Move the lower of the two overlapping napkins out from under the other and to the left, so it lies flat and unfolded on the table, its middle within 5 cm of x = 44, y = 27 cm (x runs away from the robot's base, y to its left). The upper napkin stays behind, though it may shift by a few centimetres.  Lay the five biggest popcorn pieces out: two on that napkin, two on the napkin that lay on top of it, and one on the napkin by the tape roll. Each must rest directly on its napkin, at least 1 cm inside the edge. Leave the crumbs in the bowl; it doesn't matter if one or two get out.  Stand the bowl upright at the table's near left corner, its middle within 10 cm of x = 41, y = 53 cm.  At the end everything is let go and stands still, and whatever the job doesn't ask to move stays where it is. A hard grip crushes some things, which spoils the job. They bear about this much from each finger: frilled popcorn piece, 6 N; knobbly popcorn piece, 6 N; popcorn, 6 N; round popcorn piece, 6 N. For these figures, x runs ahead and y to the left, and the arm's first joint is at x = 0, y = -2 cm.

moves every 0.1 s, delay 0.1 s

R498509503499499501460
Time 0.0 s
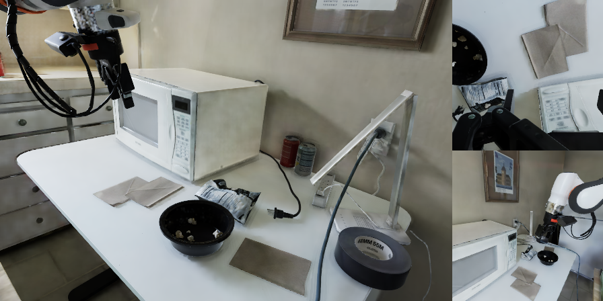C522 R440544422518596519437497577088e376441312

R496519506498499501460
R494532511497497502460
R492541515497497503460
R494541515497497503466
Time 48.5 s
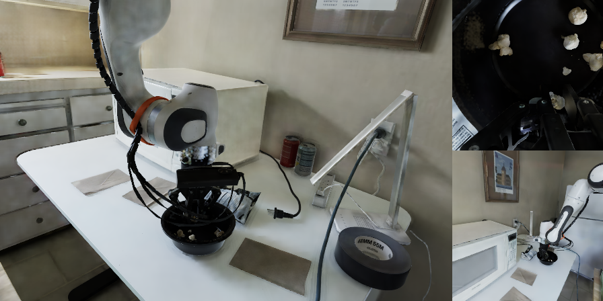C522 R488612404499600498404499473021e439457350

R499447497
R498438498
R496453498
R495471499
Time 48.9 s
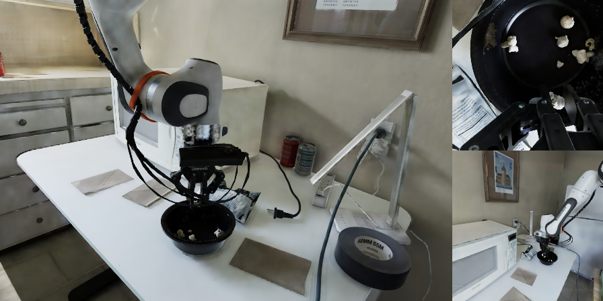C522 R490595403500600498404499474021e431450345

R494489499
R494500500
R496503502502499502500
R498502503502499502500
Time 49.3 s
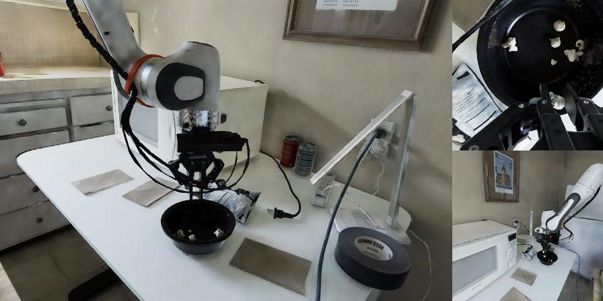C522 R488592402500600497404500473021e426447343

R500501505
R501501505
R501501504
R502501503
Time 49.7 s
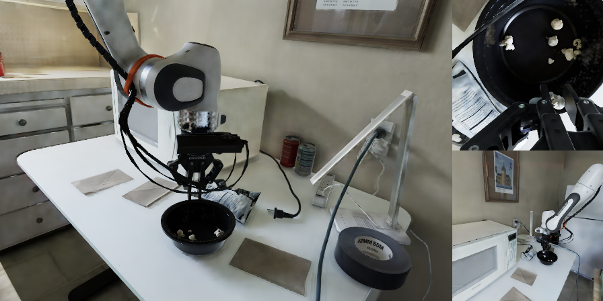C522 R488592402499600498404498473021e426447343

R502501503
R503501503
R503501503
R503501503
R502502502
R502502502
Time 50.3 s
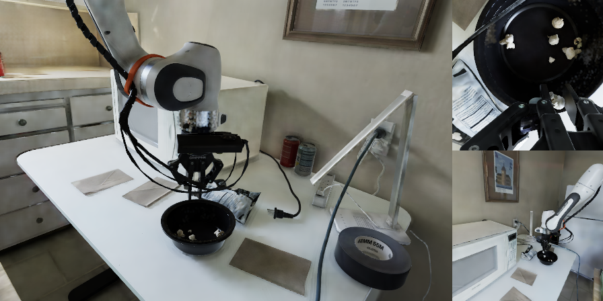C522 R488592403499600499404499472021e426447343

R501502501
hold
hold
hold
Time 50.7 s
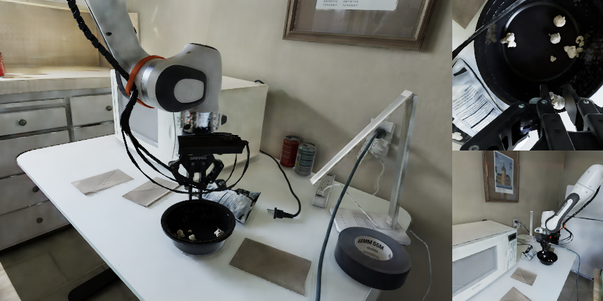C522 R488593403499600499404499473021e427448344

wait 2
R492500505
R484500511
R472501519
R462502526
R461502524
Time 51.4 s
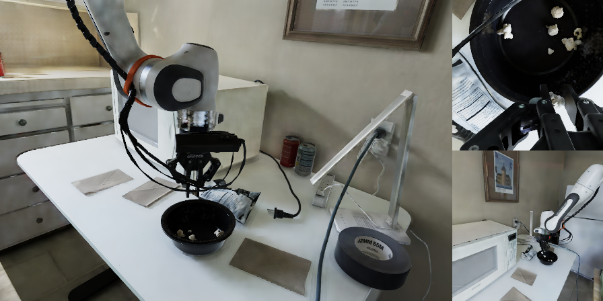C522 R484593408498600500404498471021e426448345

R459502524
R460502522
R459502522
R458502523
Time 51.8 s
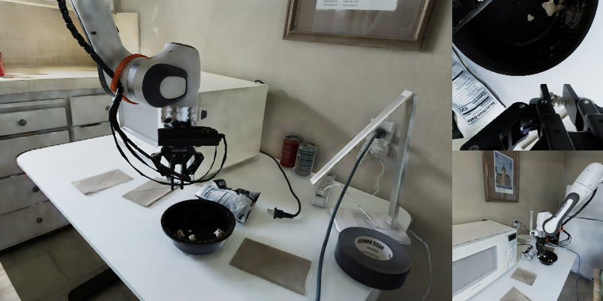C522 R472594417497600500404498471021e424448348

R458502523
R458503523
R459503523
R459504523
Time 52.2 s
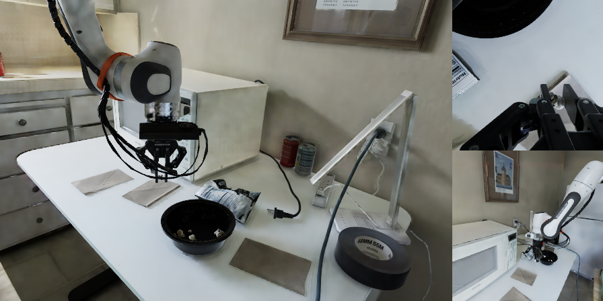C522 R461594425497600500404497472021e422448350

R460504523
R461503524
R462503526
R463503528
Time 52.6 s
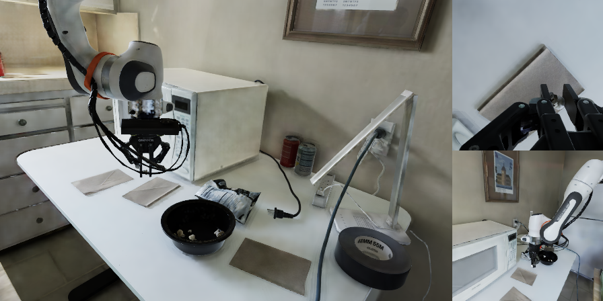C522 R447595433497600500404498472021e420448354

R463503529
R462504529
R463504528
R463505528
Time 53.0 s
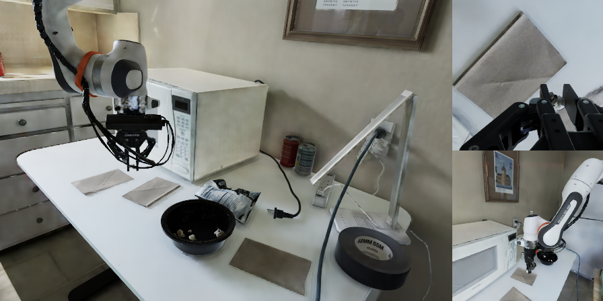C522 R437595441498600501404498472021e419449358

R463505527
R463505527
R464511525498501498500
R466517525497501498500
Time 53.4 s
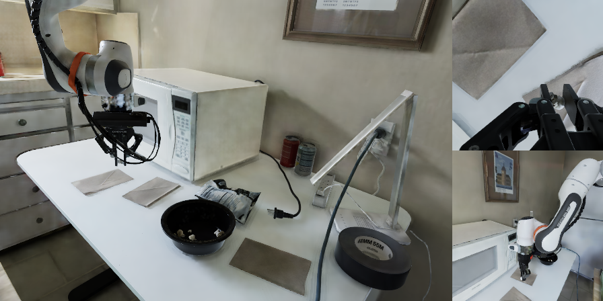C522 R423596451497600502404498472021e418452364

R472519520497501498500
R481527515497501498500
R490530510497501497500
R496530507497501497500
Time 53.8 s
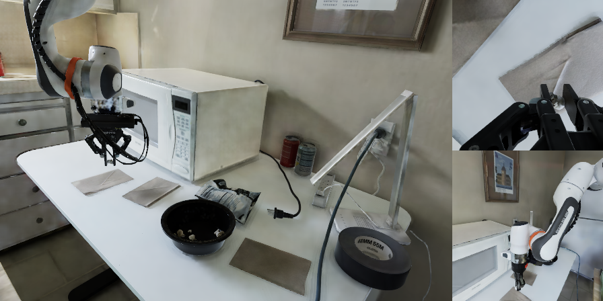C522 R414602457497600501404497471021e418457370

R499524505498501497500
R500520505
R502517503
R502515502
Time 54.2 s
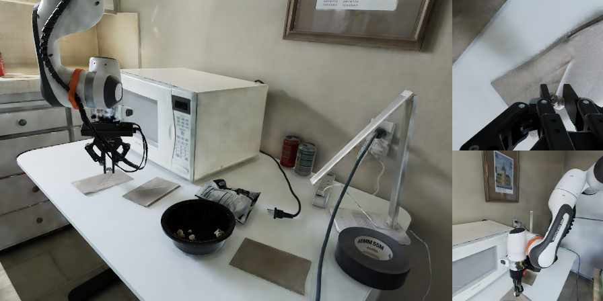C522 R413609458497600499404497472021e420461375

R502514501
R502513501
R502512501
R502512501
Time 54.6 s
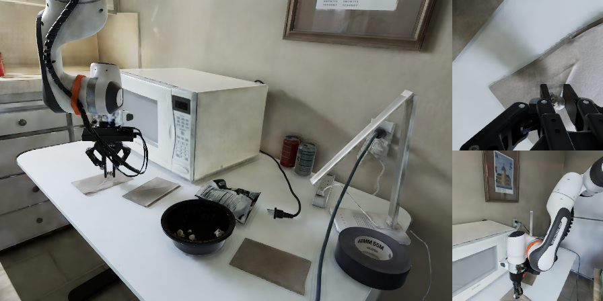C522 R414612458497600499404497472021e420463377

R502510501
R501508501
R501505501
R502503501
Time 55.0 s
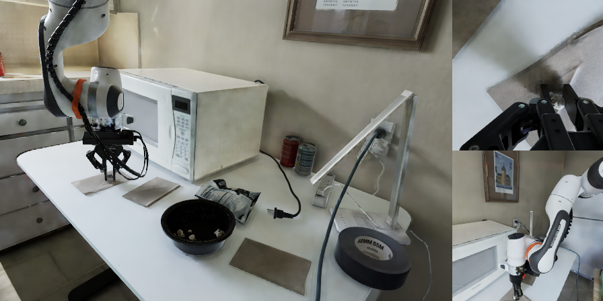C522 R413614458497600499404497472021e421465379

R502502500
R502502500
hold
hold
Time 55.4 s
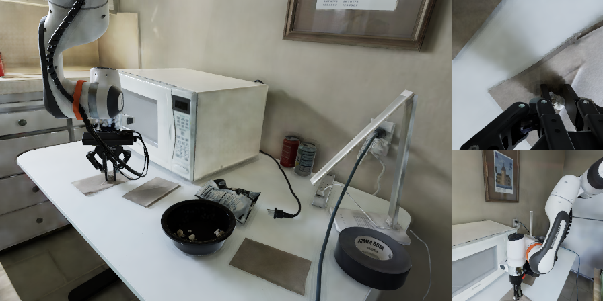C522 R414615458499600499404499472021e420465379

hold
hold
hold
hold
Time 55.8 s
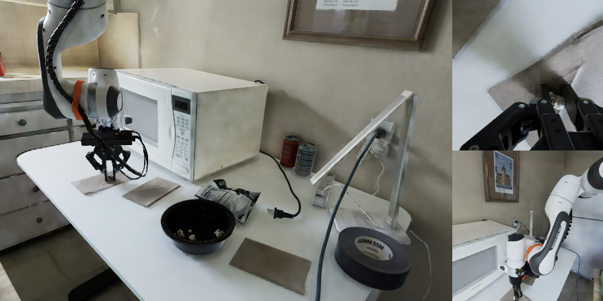C522 R414615458500600499404499472021e419465379

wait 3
R500499499500500501507
R500499499500500501507
R500499499500500501505
hold
hold
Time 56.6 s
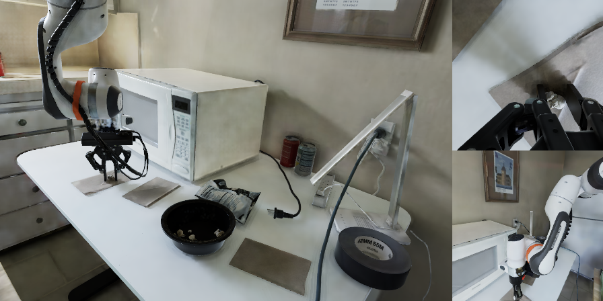C522 R414615458500600499404499473028e420465379

hold
hold
R498499500
R498500499
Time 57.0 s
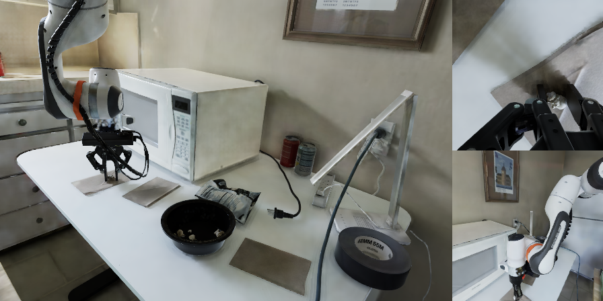C522 R414615458499600499404499473028e420465379

hold
R499490499
R499480499
R502464496500502500500
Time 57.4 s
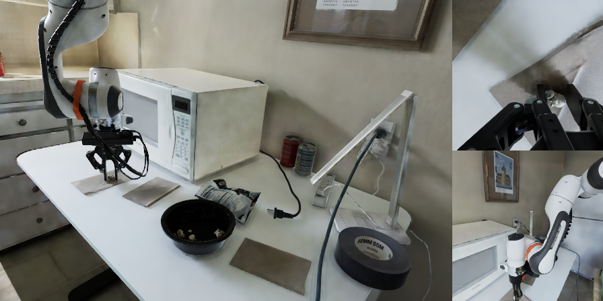C522 R414614459498600500404498472028e420464378

R506450492499503499500
R520445475498505498500
R531444460498505498500
R538459451498505498500
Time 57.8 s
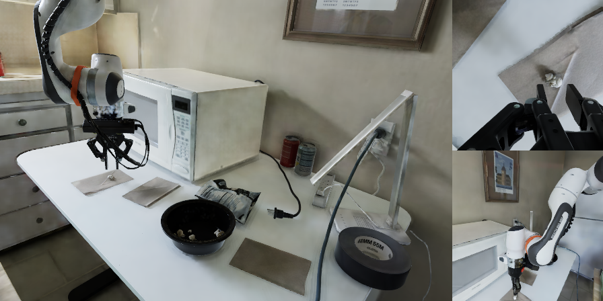C522 R416603459497600501403498475028e419459373

R540473447498505498500
R537485447497505498500
R523491460498504499500
R520493464499504499500
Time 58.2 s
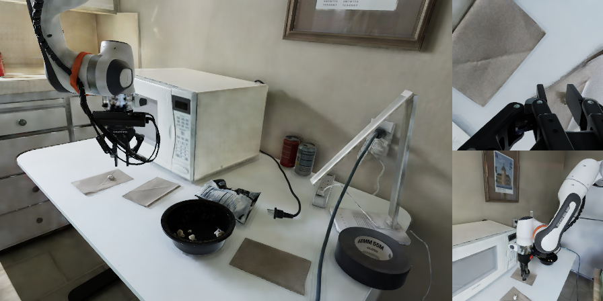C522 R430596445498600499402498481028e418451361

R522493466500504499500
R527493464500504499500
R523493471501503499500
R526492470501504498500
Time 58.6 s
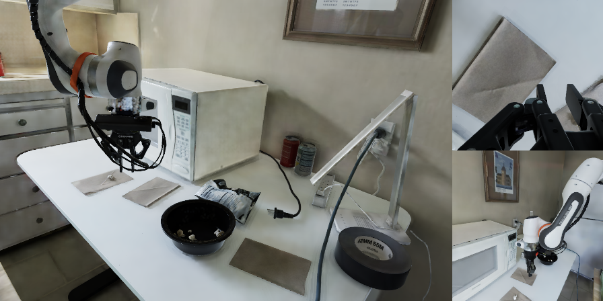C522 R435596438498600499401497484028e418449357

R527492468501504498500
R531492464501504498500
R524492470501503498500
R526492469501504499500
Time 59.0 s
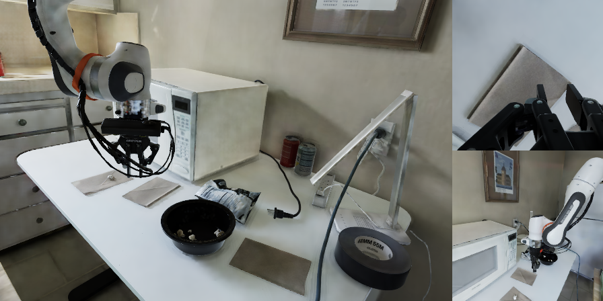C522 R445596429498600499401498487028e417447353

R527492468501504499500
R531492465500504499500
R524492472500504498500
R525492471501504498500
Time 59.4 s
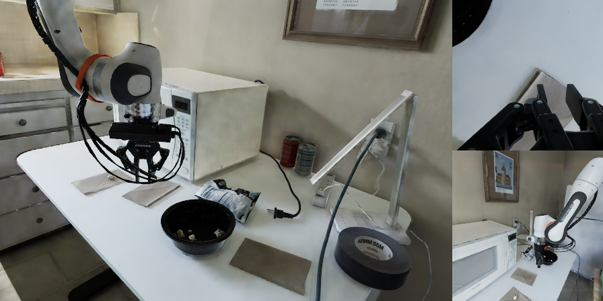C522 R453595420498600499400498491028e417446349

R525493470501504498500
R530493466501504499500
R524493472501503499500
R525493471501504499500
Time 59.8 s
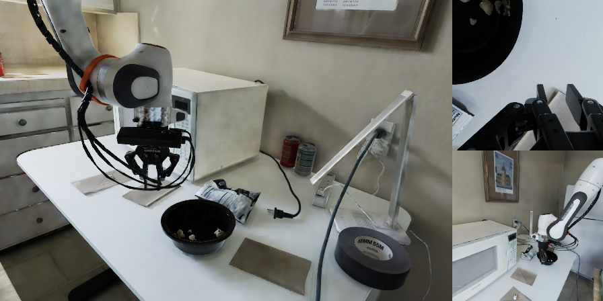C522 R462595412498600499400498494028e417445347

R526493470501504498500
R530492467500504498500
R523493474500503498500
R524493473501504499500
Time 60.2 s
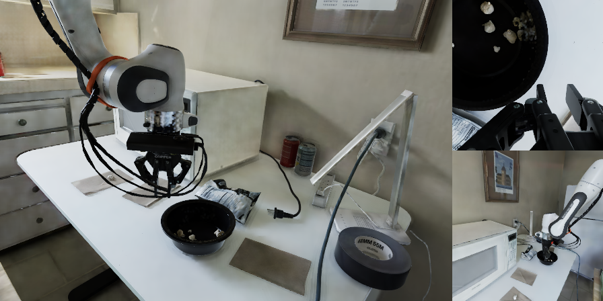C522 R470595403498600499400498498028e418444344

R525493471501504499500
R529493467501504499500
R523493473500504499500
R522493475500504499500
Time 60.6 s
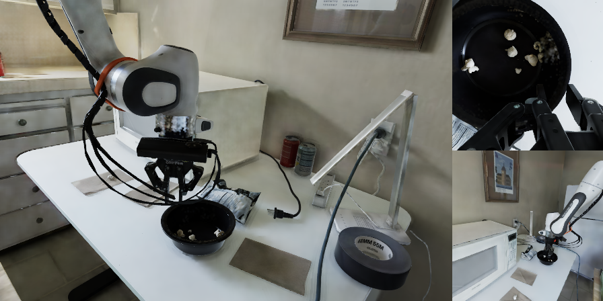C522 R478594395498600499400498502028e419444342

R519493479500503499500
R518492481
R517492483501502499500
R516492486
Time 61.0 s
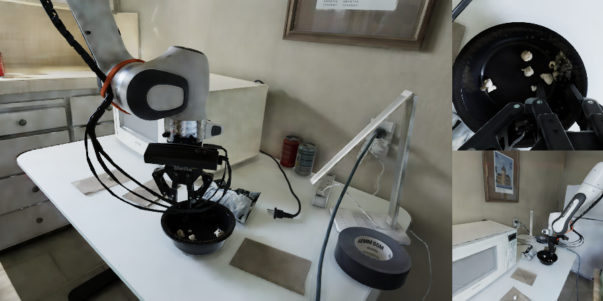C522 R483594389498600499400498504028e420444340

R511493492
R510493494500502499500
R509493495
R510493495
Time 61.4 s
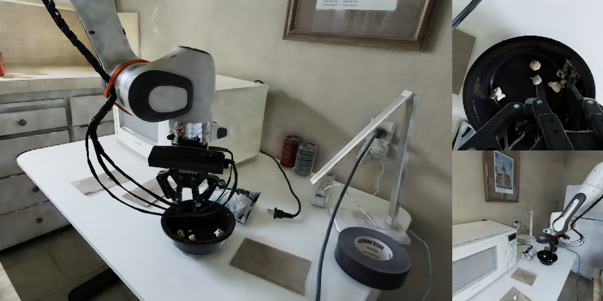C522 R485594386499600500400499505028e421444340

R511494493
R511494492500502500500
R510494492
R508495495
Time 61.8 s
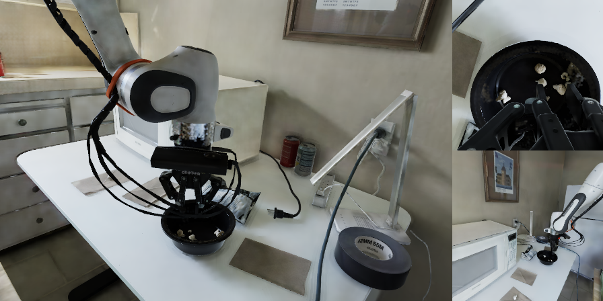C522 R488594384499600500400499506028e421444339

R505495498
R504495500
R503496500
R503496500
R502496500
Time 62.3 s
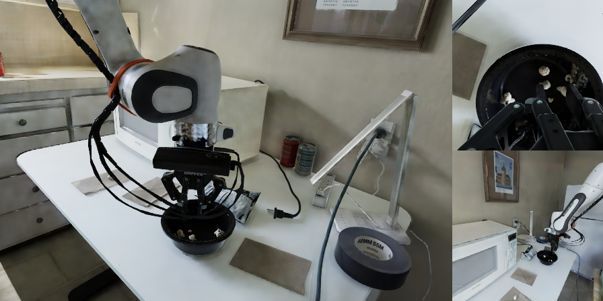C522 R489593384499600500400499507028e421444339

R500497500
R499498500
R498498500
R498499500
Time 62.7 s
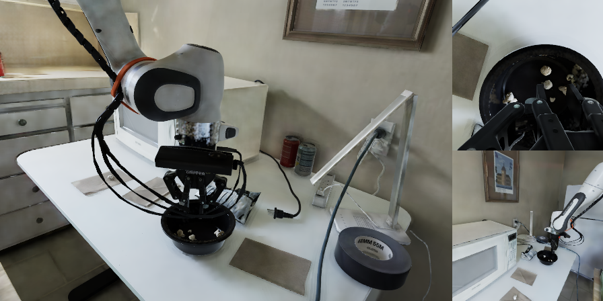C522 R489593384499600500400499507028e421444339

hold
hold
hold
hold
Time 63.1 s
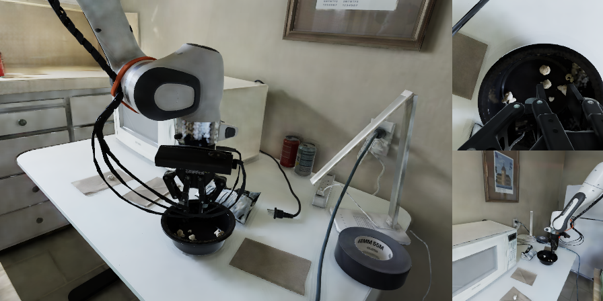C522 R489592384499600500400499507028e421444339

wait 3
R499508500
R499516500
R499528500
R500538500
R502544501
R503546502
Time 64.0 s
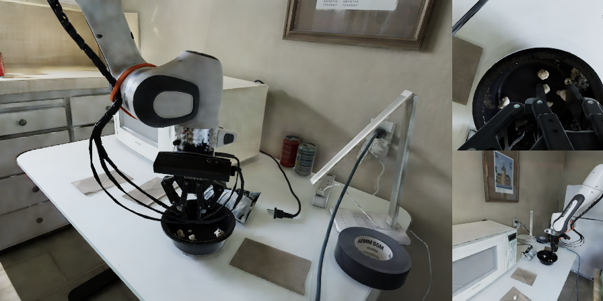C522 R488598383498600499400498507028e425446340

R504542503
R505537505
R507530506
R508524507
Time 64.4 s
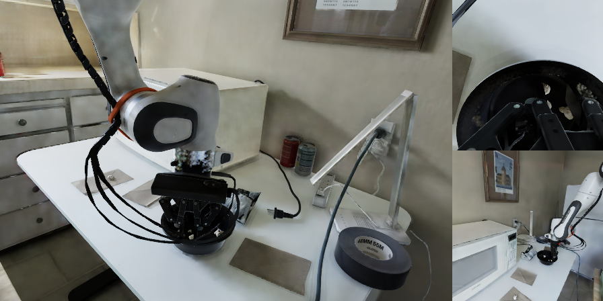C522 R487608382497600499400497507028e432450343

R508520507
R507517507
R507515506
R506513506
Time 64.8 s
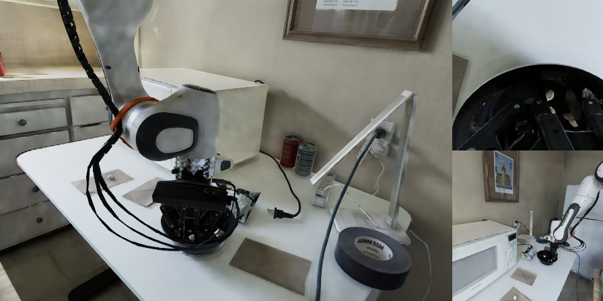C522 R487611382497600499400497507028e435452344

R506512506
R506510506
R506510506
R506509505
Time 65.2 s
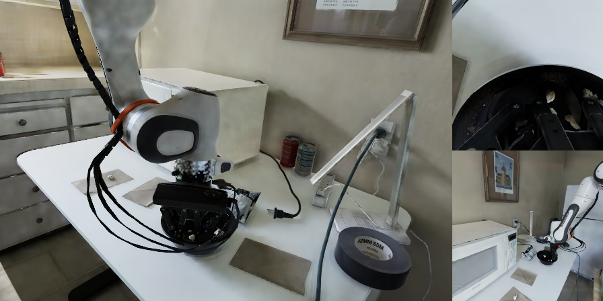C522 R488612382497600499400497507028e436453345

R506509505501500498490
R504508504501500498490
R503507503501500499492
R501504501
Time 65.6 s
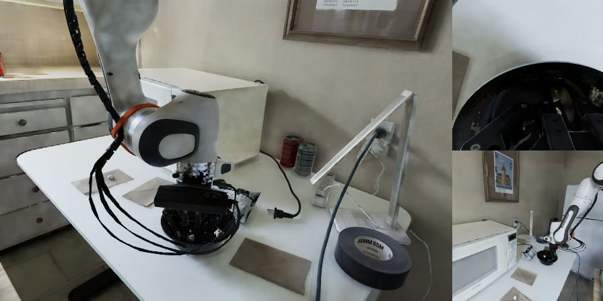C522 R489613383499600500400499507018e437454345

hold
hold
R500498500
R500498499
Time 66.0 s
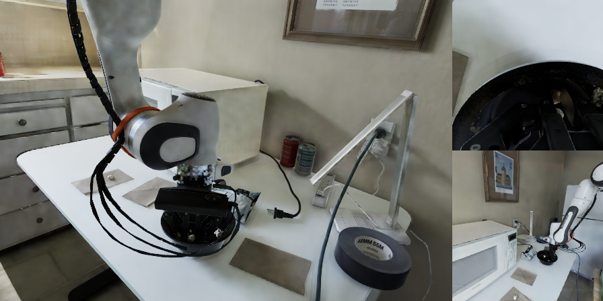C522 R489614384499600500400499507018e438454346

R500498499
R500498499
R500495501
R500492503
R500483505
R500475506
R498460505
R497449503
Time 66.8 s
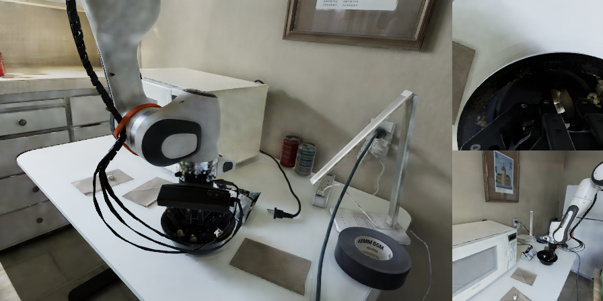C522 R491611386500600501400500506018e435452344

R495442501
R493439500
R491455498
R489472497
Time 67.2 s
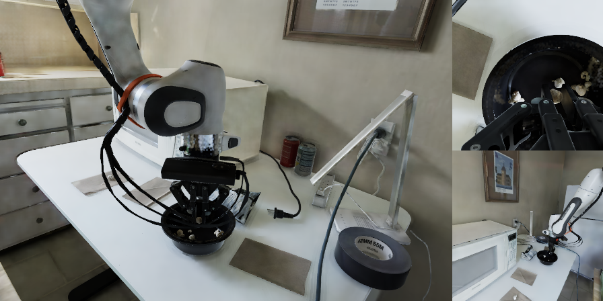C522 R493597387501600500400501508018e428448341

R487487496
R486496495500499503500
R486499496500499504500
R489498497
